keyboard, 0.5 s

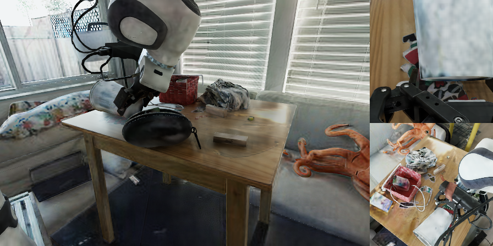R -164 200 600, -51 77 38, 59 -1 81, 88. Camera 231, -1 38 92, 100 2 0

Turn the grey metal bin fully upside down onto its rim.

> r1 x44
